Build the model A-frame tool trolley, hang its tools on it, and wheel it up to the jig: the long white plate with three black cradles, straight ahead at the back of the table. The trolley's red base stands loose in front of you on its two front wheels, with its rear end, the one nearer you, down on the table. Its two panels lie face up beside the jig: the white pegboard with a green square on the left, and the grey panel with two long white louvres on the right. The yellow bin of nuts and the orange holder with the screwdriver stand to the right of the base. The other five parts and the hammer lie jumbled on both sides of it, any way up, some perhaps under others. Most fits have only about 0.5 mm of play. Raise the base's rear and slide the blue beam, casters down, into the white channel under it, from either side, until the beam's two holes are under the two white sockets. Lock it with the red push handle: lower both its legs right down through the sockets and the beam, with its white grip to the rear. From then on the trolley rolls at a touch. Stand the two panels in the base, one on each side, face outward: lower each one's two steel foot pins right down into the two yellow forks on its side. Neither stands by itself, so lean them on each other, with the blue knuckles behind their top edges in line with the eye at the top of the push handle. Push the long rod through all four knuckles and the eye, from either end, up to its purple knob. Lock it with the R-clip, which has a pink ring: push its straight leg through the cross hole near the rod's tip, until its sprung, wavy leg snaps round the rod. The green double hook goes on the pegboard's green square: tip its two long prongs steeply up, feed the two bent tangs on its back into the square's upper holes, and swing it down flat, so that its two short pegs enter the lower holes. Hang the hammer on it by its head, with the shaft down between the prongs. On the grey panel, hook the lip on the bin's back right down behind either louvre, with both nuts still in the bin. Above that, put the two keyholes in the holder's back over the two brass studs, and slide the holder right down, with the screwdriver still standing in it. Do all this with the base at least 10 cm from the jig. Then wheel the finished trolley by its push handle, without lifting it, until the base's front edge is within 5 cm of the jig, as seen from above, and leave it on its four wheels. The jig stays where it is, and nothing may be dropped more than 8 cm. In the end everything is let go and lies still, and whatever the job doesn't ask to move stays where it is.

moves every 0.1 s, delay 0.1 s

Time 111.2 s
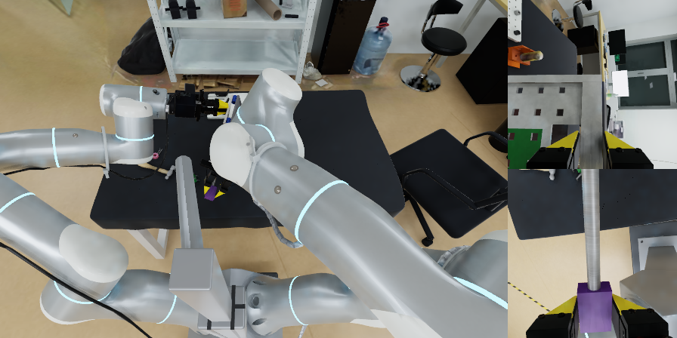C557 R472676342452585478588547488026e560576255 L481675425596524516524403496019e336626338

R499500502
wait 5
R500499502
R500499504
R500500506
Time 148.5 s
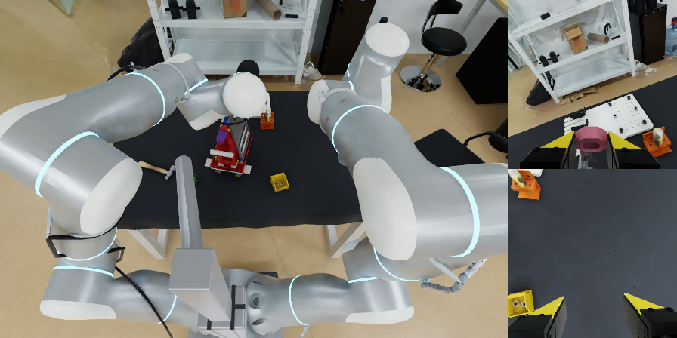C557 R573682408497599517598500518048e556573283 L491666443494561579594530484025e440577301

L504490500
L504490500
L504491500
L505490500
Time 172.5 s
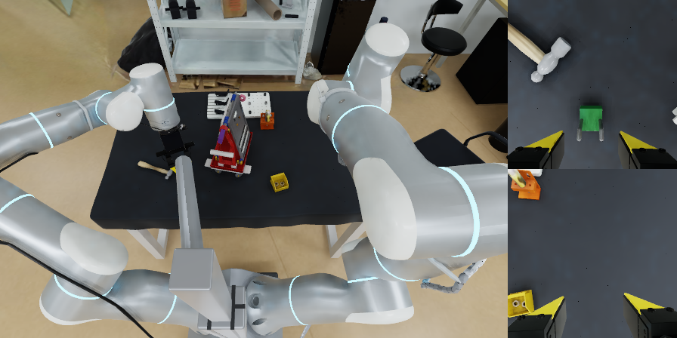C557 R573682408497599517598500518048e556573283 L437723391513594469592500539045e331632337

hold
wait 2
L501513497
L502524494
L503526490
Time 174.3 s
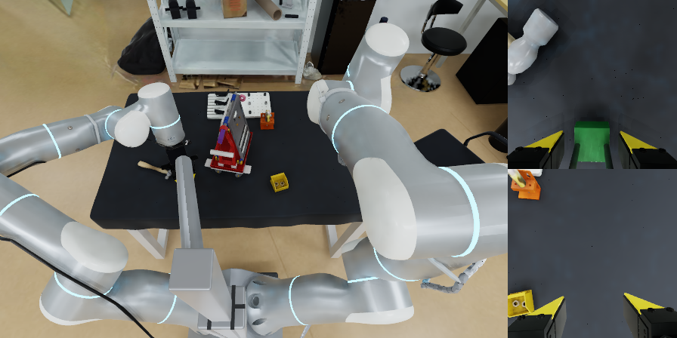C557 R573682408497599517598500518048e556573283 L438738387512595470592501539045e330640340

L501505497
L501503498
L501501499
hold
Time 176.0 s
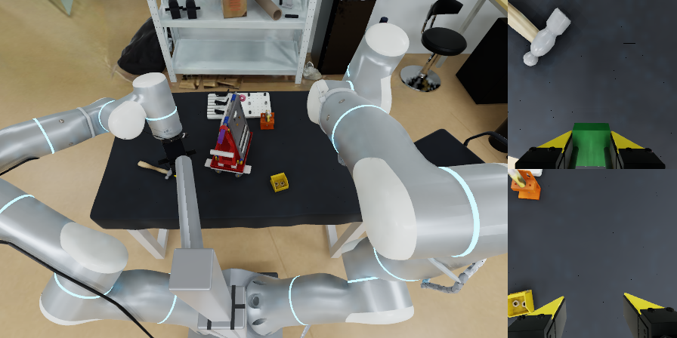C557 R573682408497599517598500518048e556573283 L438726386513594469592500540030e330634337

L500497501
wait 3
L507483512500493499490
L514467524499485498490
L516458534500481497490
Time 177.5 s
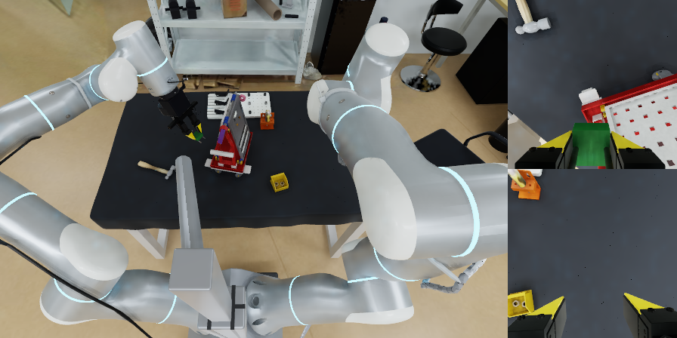C557 R573682408497599517598500518048e556573283 L453694412537591481551497586030e336629340

L516483530499483497490
L510490519499490498490
L509493516500491498490
L510493518499489498490
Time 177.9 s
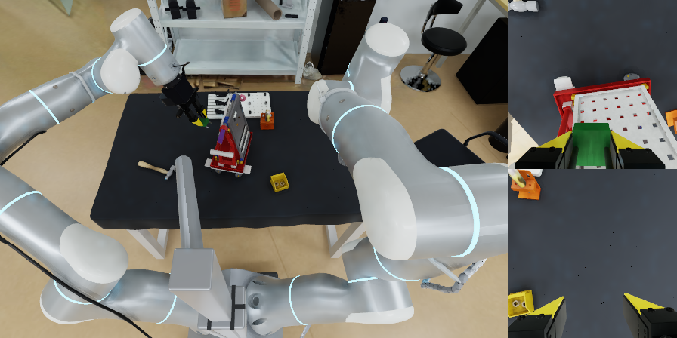C557 R573682408497599517598500518048e556573283 L459687422543589488532497595030e338629343

L509493517499491499490
L506496512500494499490
L508498506501497499490
L509502502
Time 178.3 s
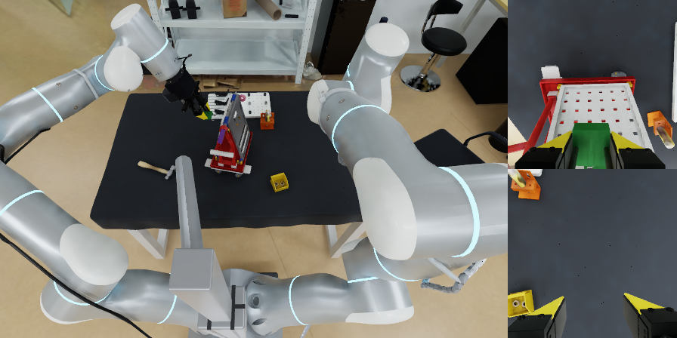C557 R573682408497599517598500518048e556573283 L462685427546589493521497598030e340629345

L511502501499499500490
L510502501
L507502502
L506502502500499500490
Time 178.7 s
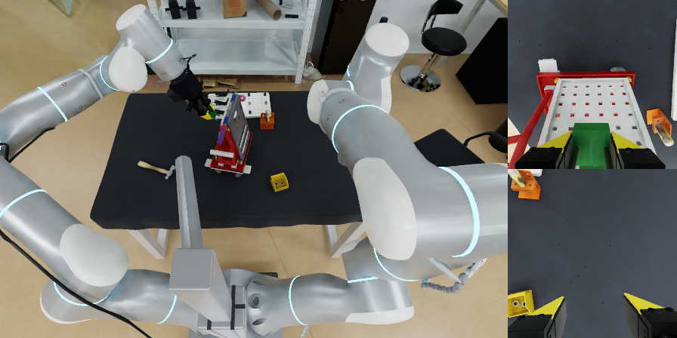C557 R573682408497599517598500518048e556573283 L466685426546589493520498598030e341630347

L505502502
L506501502500499499490
L505501502
L503502501
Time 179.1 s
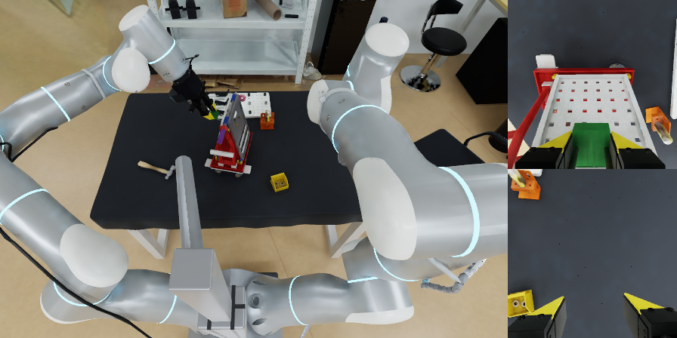C557 R573682408497599517598500518048e556573283 L468685427546588493519497598030e342630348

L501501501
hold
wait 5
L502500500499501503490
L504500500498502507490
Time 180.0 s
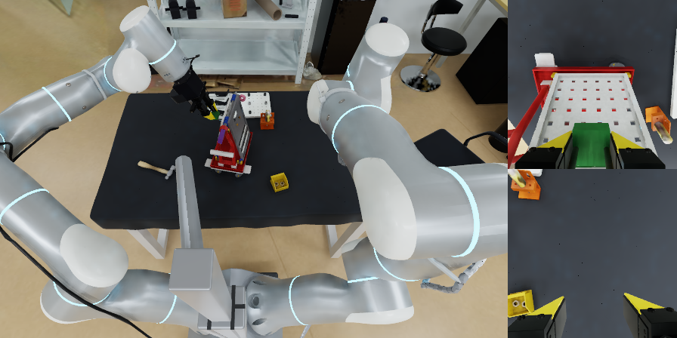C557 R573682408497599517598500518048e556573283 L468686427546589493519498598030e343630349

L507497501499503507490
L507495502500502503490
L504497501
hold
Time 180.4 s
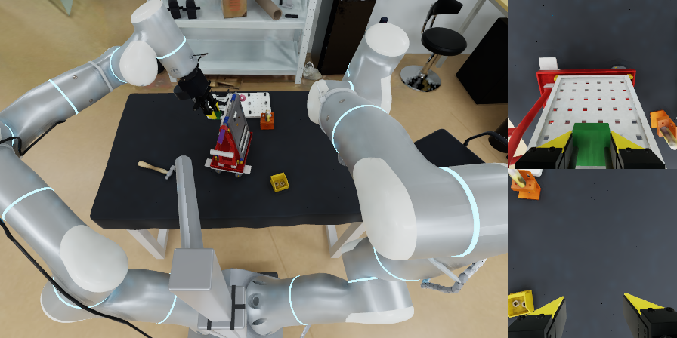C557 R573682408497599517598500518048e556573283 L470685427540591491521501598030e347629351

L499502499
hold
hold
L500500499
L500499499
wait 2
L502499500
L504500499
L505500499
L506501499
L506501499
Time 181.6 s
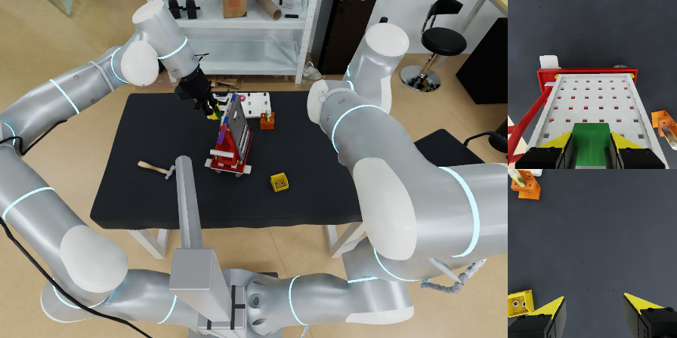C557 R573682408497599517598500518048e556573283 L471685426539591490521501598030e348629352

L505501500
L505502500
L505502500
L504501500
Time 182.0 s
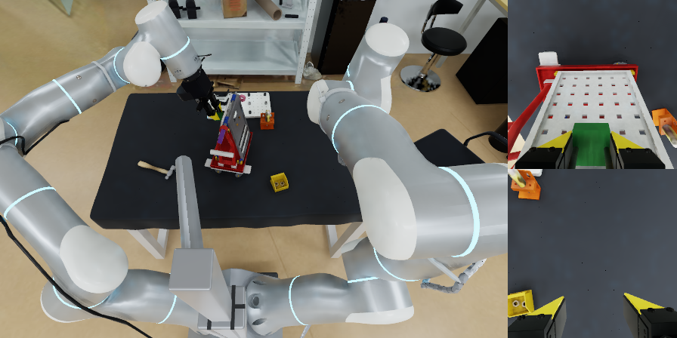C557 R573682408497599517598500518048e556573283 L472686426539591490521501598030e349629353

L502500500
hold
hold
hold
L501501501500499495490
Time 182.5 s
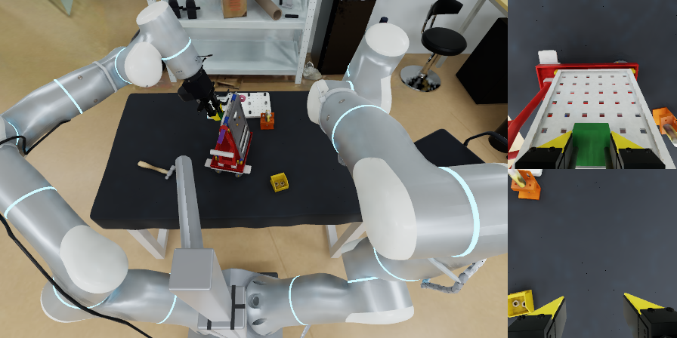C557 R573682408497599517598500518048e556573283 L473686426539591490521501598030e349630353

L501502500499499490490
L497505498497499488490
L496505499497499488490
L497504499498500488490
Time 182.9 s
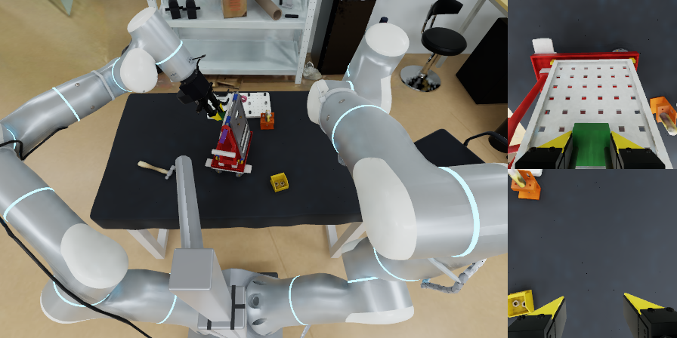C557 R573682408497599517598500518048e556573283 L474686426551585489520500598030e344635352

L498504498497500487490
L499504497497500487490
L499504498497500487490
L500503498497500487490
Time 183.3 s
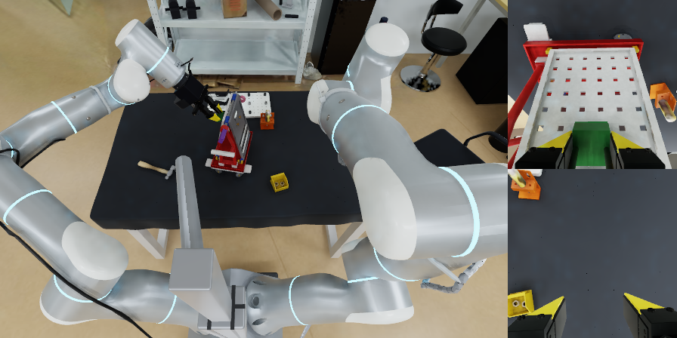C557 R573682408497599517598500518048e556573283 L473687427566574487520500598030e338643350

L501503498497500487490
L501503497497500487490
L501503497497500487490
L501503497497500487490
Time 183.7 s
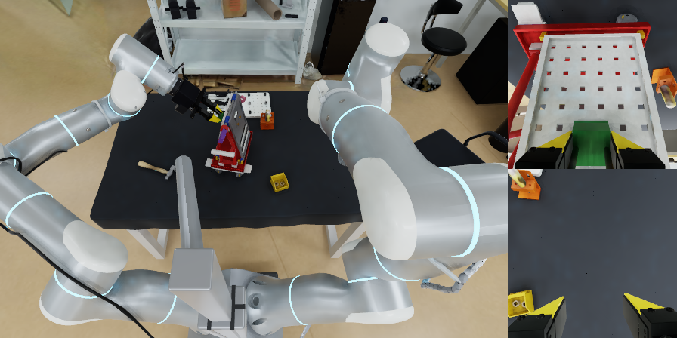C557 R573682408497599517598500518048e556573283 L473688427578561484520500598030e333654349

L501502498497500487490
L502503497497500487490
L502503497497500487490
L502504496497501487490
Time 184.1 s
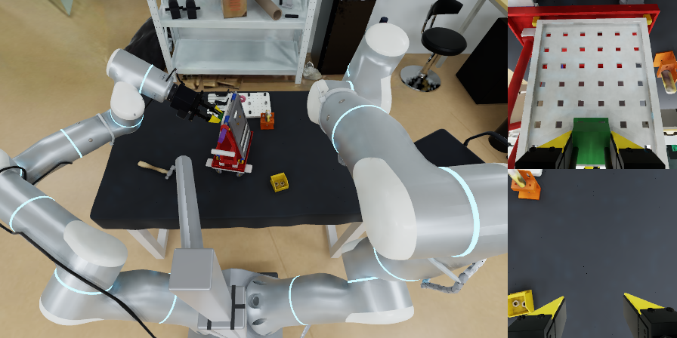C557 R573682408497599517598500518048e556573283 L474688427587546483519500598030e330666348

L501505496497501487490
L501506497497500487490
L501506497497500487490
L502507496497500487490
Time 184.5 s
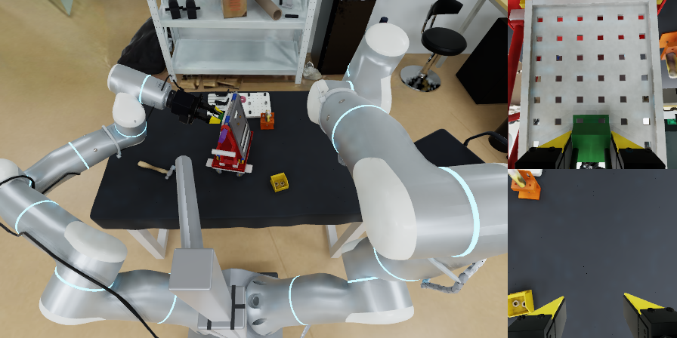C557 R573682408497599517598500518048e556573283 L474688427594529482520499598030e329679346

L502507497497500487490
L501508497496500487490
L501509497496500487490
L501509497498500493490
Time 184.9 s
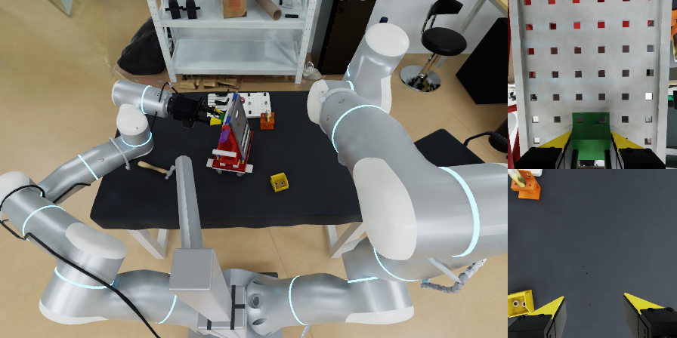C557 R573682408497599517598500518048e556573283 L475688426598511481519499598030e330692344

L500509497
L500508497
L500509498
L499509498
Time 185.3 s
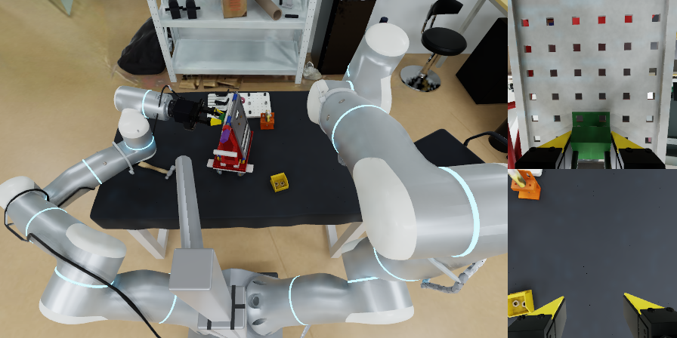C557 R573682408497599517598500518048e556573283 L475688426598506481519499598030e331696343

L499509498
L500509498
L500509498
L500507498500501505490
L499506498500501509490
L499505499501500511490
L499504499502500511490
L499504499501500507490
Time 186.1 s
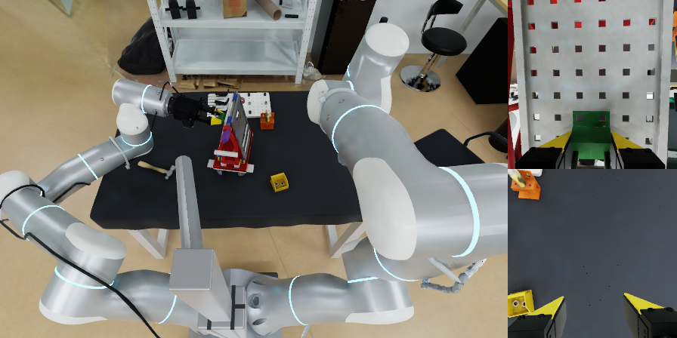C557 R573682408497599517598500518048e556573283 L475687426597515481520500598030e330690345

L499505500500500503490
L499505500
L499505500
L499505500
L499505500
L499505500
L499505500
L499505500
L499505500
L499505500
L498505500
L498504500500499504490
L498503500500497508490
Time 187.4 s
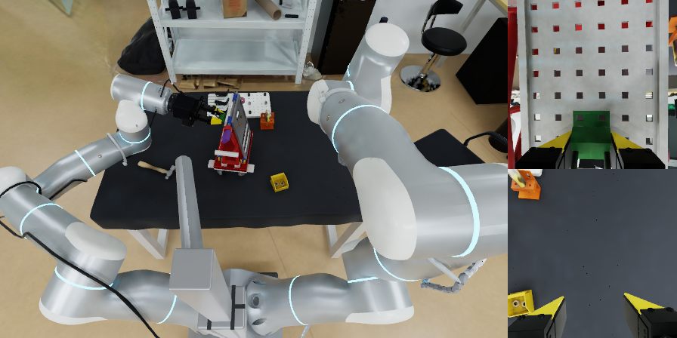C557 R573682408497599517598500518048e556573283 L475687426596520481520500598030e330685345

L499502499501497510490
L499501497502497509490
L499501498501497508490
L500501497501498506490
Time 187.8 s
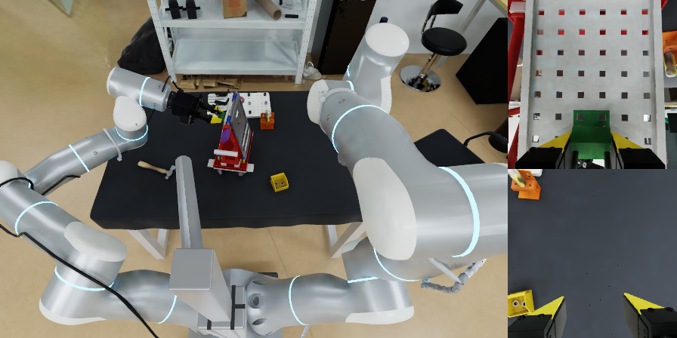C557 R573682408497599517598500518048e556573283 L475687427594530486514501599030e328678345

L501502498501500504490
L502502498
L501502498
L499502500
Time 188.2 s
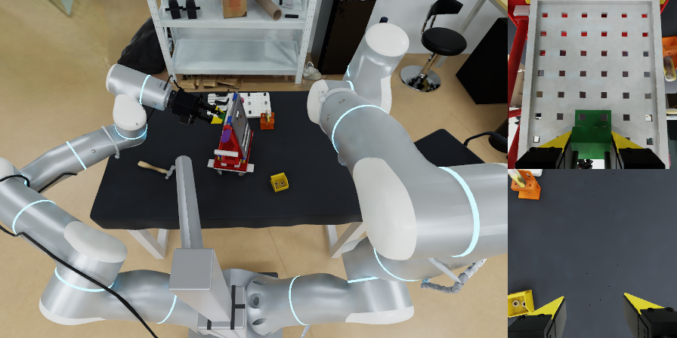C557 R573682408497599517598500518048e556573283 L476687426593535487514501599030e328674345

L499502500
L499502500
L499502500
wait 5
L500501500499500496490
L500500501498500491490
L500501501498500489490
L500501500498500489490
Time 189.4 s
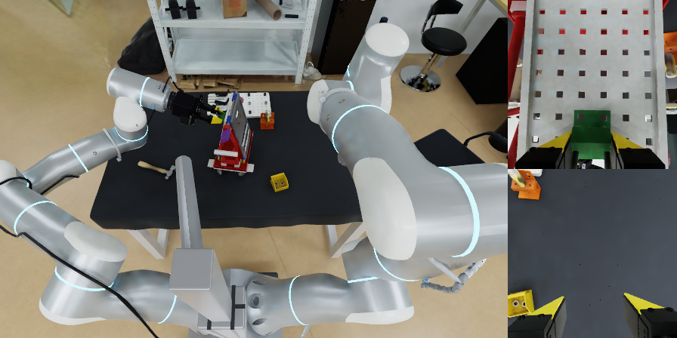C557 R573682408497599517598500518048e556573283 L476687426595528486514501599030e328678345

L500501500498500489490
L501501500498500488490
L501501500498499488490
L501501499498499488490
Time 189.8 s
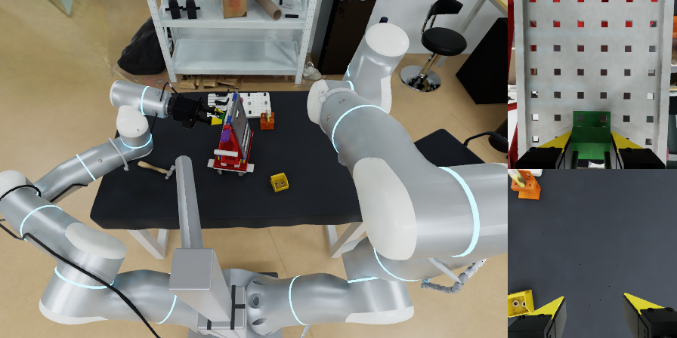C557 R573682408497599517598500518048e556573283 L476688426598514486514501599030e329690343

L500501499498500489490
L501501499498500489490
L501501499498500489490
L500501500498500488490
